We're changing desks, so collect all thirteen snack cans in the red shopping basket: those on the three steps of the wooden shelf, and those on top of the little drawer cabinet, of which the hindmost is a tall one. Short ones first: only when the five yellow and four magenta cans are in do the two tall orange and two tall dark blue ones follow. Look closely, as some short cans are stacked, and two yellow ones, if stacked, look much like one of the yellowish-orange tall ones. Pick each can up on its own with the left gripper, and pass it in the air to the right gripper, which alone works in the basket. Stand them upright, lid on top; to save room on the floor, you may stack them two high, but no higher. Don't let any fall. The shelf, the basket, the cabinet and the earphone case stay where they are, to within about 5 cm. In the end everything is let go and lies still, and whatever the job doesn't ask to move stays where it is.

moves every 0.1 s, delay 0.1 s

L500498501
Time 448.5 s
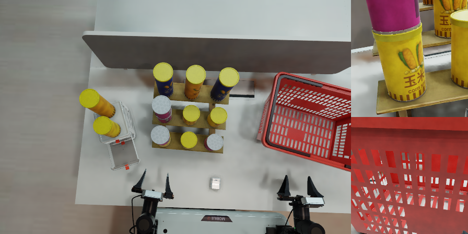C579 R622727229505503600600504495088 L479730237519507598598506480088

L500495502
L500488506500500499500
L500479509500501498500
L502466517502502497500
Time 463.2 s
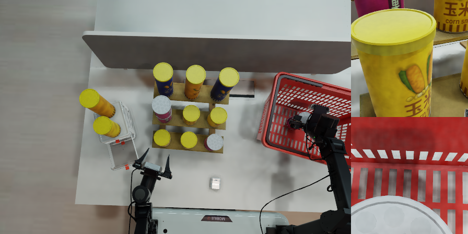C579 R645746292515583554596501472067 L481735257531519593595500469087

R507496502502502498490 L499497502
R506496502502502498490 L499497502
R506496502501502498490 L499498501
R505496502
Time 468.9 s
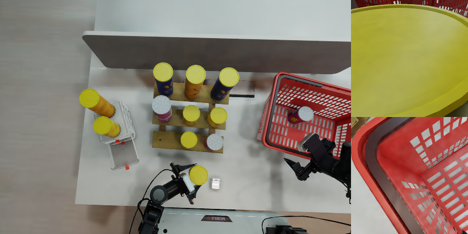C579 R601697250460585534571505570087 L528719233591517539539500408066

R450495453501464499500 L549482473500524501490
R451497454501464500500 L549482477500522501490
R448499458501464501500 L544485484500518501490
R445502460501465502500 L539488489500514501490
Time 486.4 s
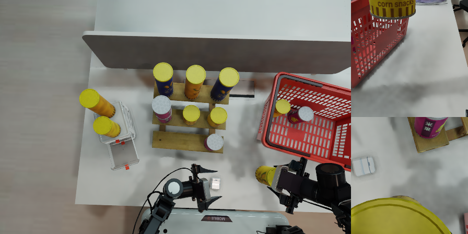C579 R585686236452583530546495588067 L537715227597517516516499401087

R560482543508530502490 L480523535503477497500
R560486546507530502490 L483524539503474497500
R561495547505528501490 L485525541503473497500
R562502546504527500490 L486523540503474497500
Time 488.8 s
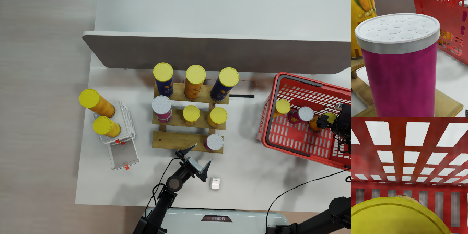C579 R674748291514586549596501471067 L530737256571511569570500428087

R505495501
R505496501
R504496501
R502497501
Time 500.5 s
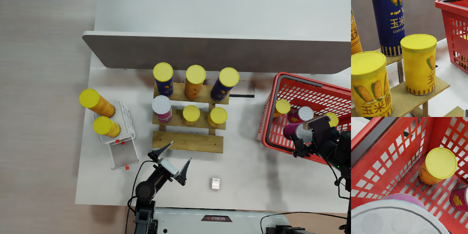C579 R613697274489581557596493527067 L501703261558510581581501441087

R531560524493526502490 L459489541503473497500
R528560522495525502490 L463489537503476498500
R526562523497525501490 L467489533503478498500
R524558524500524501490 L476492528503484498500
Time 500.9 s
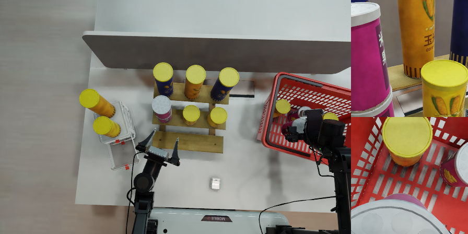C579 R623723281504588548600497497067 L488701275532508594595500468087

R522555525502522501490 L483495524503488499500
R519544523503518501490 L492496516502494499500
R515537519504515500490 L496496511502496499500
R510523512504509499490 L498496506
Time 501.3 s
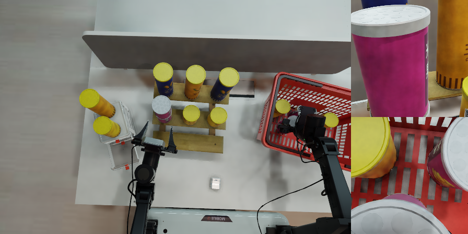C579 R629741287512588545597499477067 L485701282523507597597500476087

R507514507503505499490 L497496503
R505504505503503499490 L498495501
R505500504502502499490 L498495500
R504499502 L498495501
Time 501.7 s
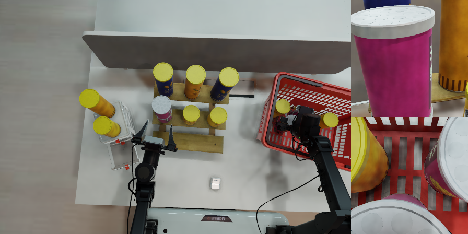C579 R630747289514588546596500471067 L484701283523507597597500477087

R504499502 L498495501
R503498502 L498496500
R503498502 L499498500
R503498502
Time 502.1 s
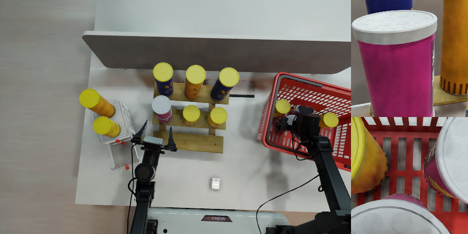C579 R630747289514587546596500471067 L484700283522506597598500478087

R502498501
hold
hold
hold
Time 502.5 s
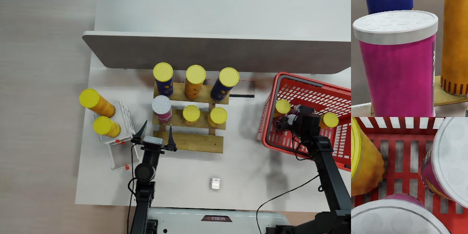C579 R631747289515587547595499470067 L484700283522506597598500478087

R500502500 L501500504
R500504500 L502501509
R500507500 L505505521
R500510499 L507509529
R500510499 L507510532
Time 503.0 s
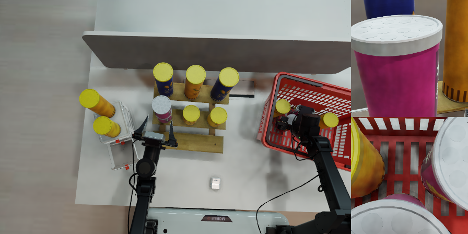C579 R631748290515587548595500470067 L485701290522505597598500478087

R500509499 L507508532
R500505499 L506505523
R500503499 L504505516
R500502499 L502503507
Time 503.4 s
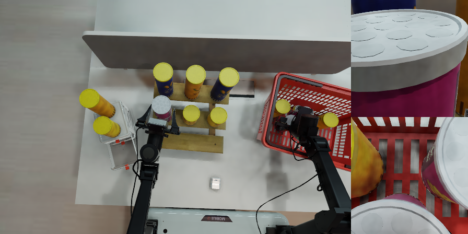C579 R631750290515587547595500470067 L487703299522505597598500478087

R500502499 L501502503
R500503499
R500502499 L501502500
L501503500
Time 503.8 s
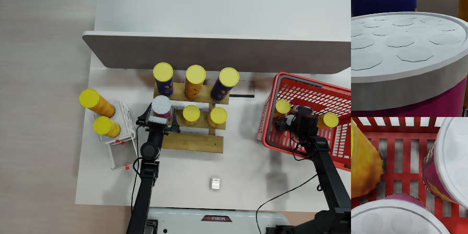C579 R631750290515587547595499470067 L488703300522505598598500478087

L501503500
L501503500
L500502500
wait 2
R500500500500500500522 L500501500500500500460
R500500500500500500523 L500502500500500500460
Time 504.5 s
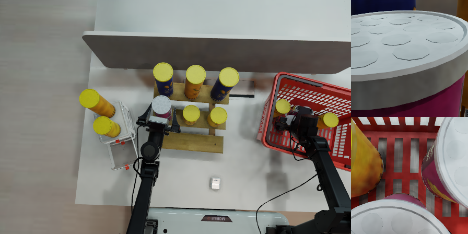C579 R631750290515587547595499470068 L488703300522505597598500478080

R500500500500500500519 L500501500500500500460
L500500500500501500460
L500501500499501500460
L500501500499500500460
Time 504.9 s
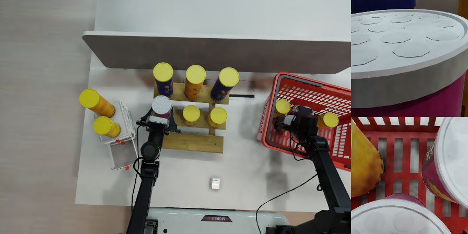C579 R631750290515587547595499470087 L488704300522505598598500478066

hold
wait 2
R500495498 L500497499
R499490497 L500494498
R497478494499498500500 L502490495500502500490
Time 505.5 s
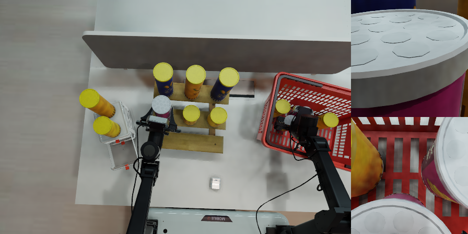C579 R631750289515587547595499470087 L488704300522507597598500478066

R496465492500497501500 L505486492501503500490
R492455488500493502500 L512484483502507500490
R488450484500489504500 L518482476504510500490
R482444477499484505500 L527485466504515500490
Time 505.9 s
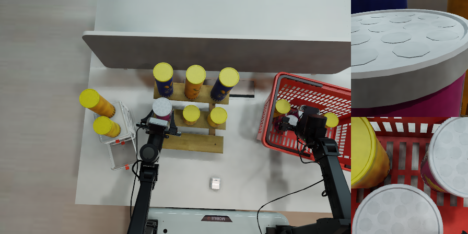C579 R629734286511587549597501476087 L491701295528508596596499472066

R477440472499480506500 L532490459503518500490
R469442466499474507500 L537494452503522500490
R464446461499470507500 L539497449503524500490
R460456456499467505500 L540501447503524500490
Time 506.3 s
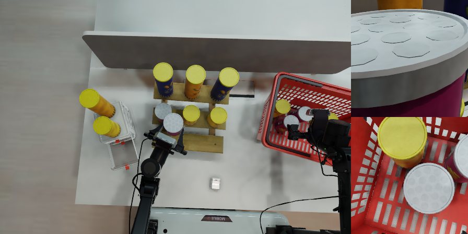C579 R621713278494586551600508499087 L501700280548507588588498452066

R458463453499465503500 L540503447503524500490
R456474451499463500500 L540504447503525500490
R457482450499463499500 L539505447503525500490
R458489451499463498500 L538506447504526500490
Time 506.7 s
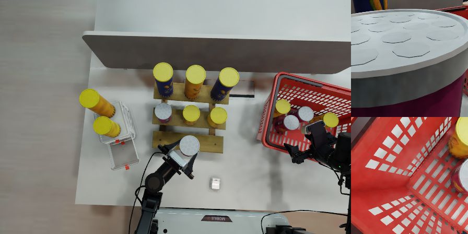C579 R605699260470586541589510544087 L518703257575506566566497425066

R459492452500463498500 L538507447504526501490
R459495453501463498500 L539507448505526501490
R459497453501464499500 L539506448505526500490
R459499454501464500500 L539506453504525500490
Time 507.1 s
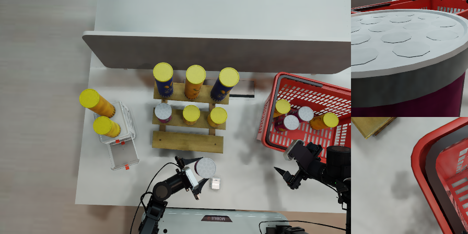C579 R590696244458587527561506579087 L532709237593507537537497407066

R458500455501464500500 L540504458504524500490
R455502459502464501500 L541503470503520500490
R451503461502465502500 L542500479502518500490
R450505468501470503500 L537497489503512500490
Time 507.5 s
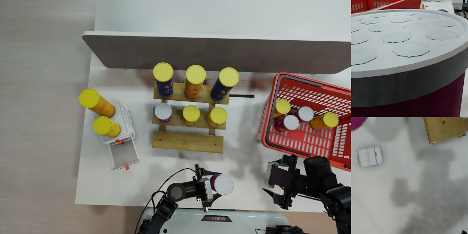C579 R574697229451587509521502598087 L548713224599509510511496401066

R450507475501476503500 L532496493503508499490
R456511485500485502500 L522495498503504498490
R460511490499492502500 L515494501504501498490
R472509495499497501500 L508493501504500498490
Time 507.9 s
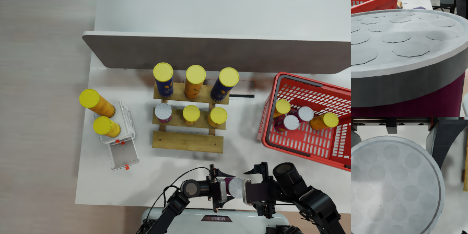C579 R559700223449586500499500600087 L557714222599511503503495400067

R481506497 L503493501503500498490
R491503498 L501493501503500498490
R496502498 L501493501503500498490
R499502498 L501493501503500498490
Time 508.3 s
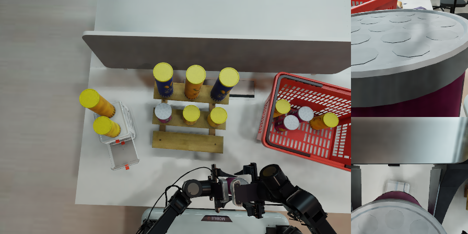C579 R552701223448586500498499600087 L558714222599511503503496400067

R499502498 L501494501503500498490
R499502498 L501495501503500498490
R499501498 L501497500
R499501498
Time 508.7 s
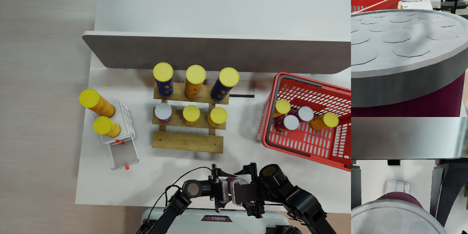C579 R552702223449586499498500600087 L558712223600509503503498400067

R499500498
R499500498
R499500498
R499500498
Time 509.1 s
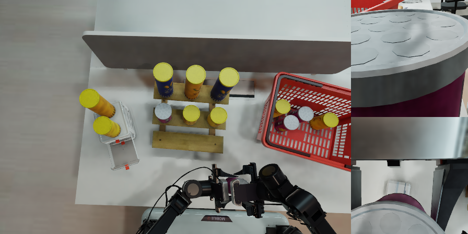C579 R552702223448586499498500600087 L558712223600508503503498400067

hold
hold
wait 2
R500500500500500500460
R500500500500500500460
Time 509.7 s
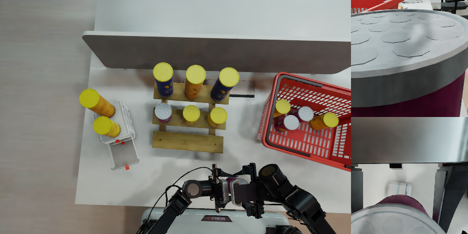C579 R552702222448586498498501600074 L558712223600508503503498400067

R500500500500500500460
R500500500500500500460
R500500500500500500460
R500500500500500500460
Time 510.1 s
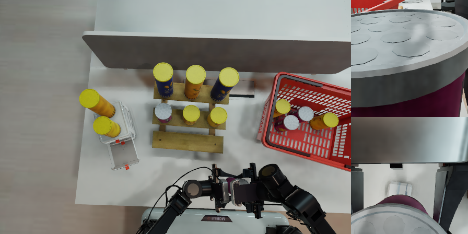C579 R552702222448586498498501600067 L558712223600508503503498400067

hold
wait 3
L500500500500500500522
L500500500500500500522
L500500500500500500519
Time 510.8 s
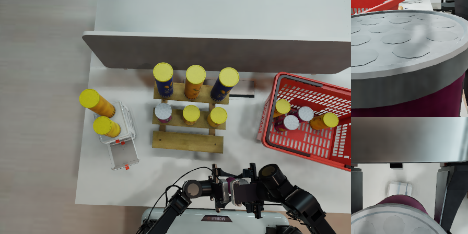C579 R552702222448586498498501600067 L558712223600508503503499400084

hold
hold
hold
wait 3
R505497501 L496500500
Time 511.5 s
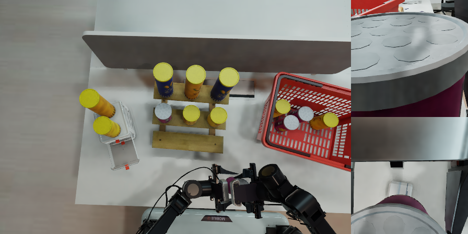C579 R552702222448586498498501600067 L558712223600508503503499400087

R510494501 L493500500
R521488504500504500490 L485499499
R529483506501508500490 L478499499
R542477511502516500490 L470499500500499500500
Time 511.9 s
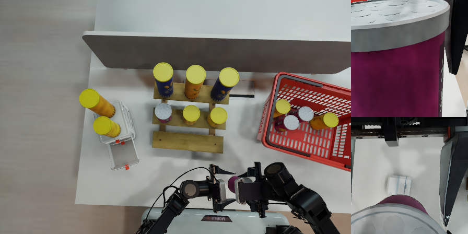C579 R557700224449586500502502600067 L554711223600508503504499400087

R551474516503523499490 L466500501499498500500
R558473526505530500490 L462502507500494500500
R561474534506533500490 L459504512500490499500
R560475541508533501490 L456507521500483499500
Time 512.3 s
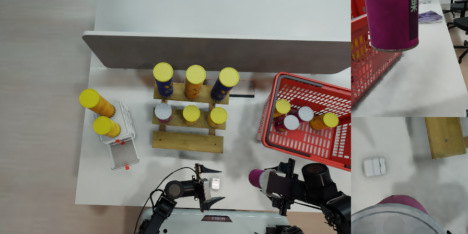C579 R576690232451585520533497594067 L541711226599507511511499401087

R559477544509532501490 L455508528501479499500
R558482548509532502490 L457508534501476499500
R560486551510532502490 L459508537501474499500
R559496549508530501490 L461508539501473499500
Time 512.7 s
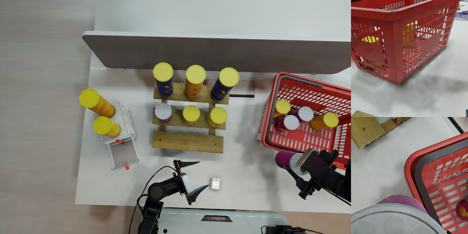C579 R599682248463580547569489572067 L524714237592507538538501407087

R558503547506529500490 L461508540501473499500
R553515540502526500490 L460508540500473498500
R548522534500524500490 L460508540500473498500
R547535528497524501490 L459507540501473499500
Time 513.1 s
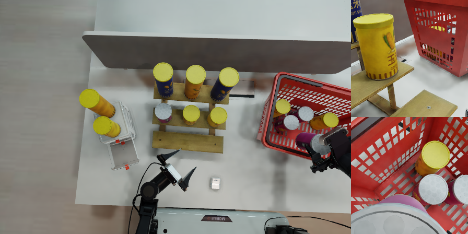C579 R619686263481578559589488544067 L510718252575506566566501425087

R549544526495526501490 L459508540501472499500
R549553522493526501490 L459507539501472499500
R547556519494526501490 L459505539501473498500
R544559517495525501490 L463503536502476498500
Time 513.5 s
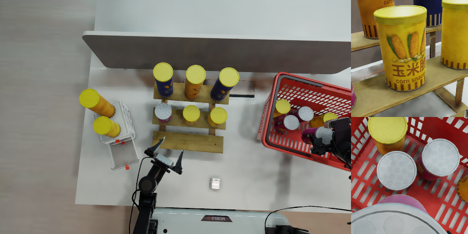C579 R636706271497584553599494515067 L496723266548508587588500452087

R542559518496524501490 L467503533502479498500
R537558520499523502490 L476502527502484499500
R534557522501522501490 L483501524502488499500
R528547520503518500490 L492500516502494499500
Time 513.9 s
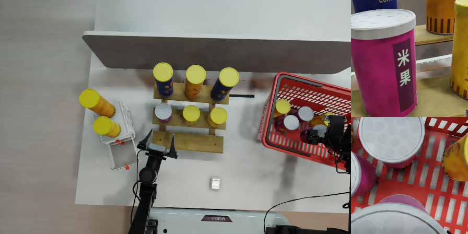C579 R649731276507589545599499487067 L485726279526507596597500474087

R523537518504515500490 L496499511502497499500
R516523513504510499490 L498497505
R511514508503506498490 L498497502
R507504504503503498490 L499497501
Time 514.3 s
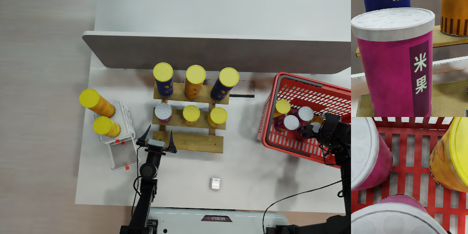C579 R655747281512588545596501472067 L484727282523507597597501477087

R506499503502502498490 L499497501
R506497502 L498497501
R505496502 L499497501
R505496502 L499498500
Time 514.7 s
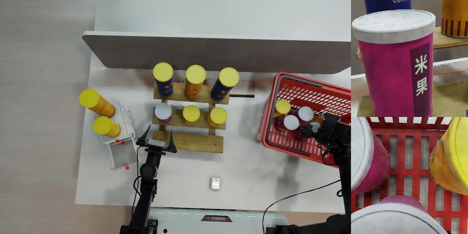C579 R655748281513588545596501471067 L484727282523506597597500477087

R506496502
R505497501
R503498501
hold
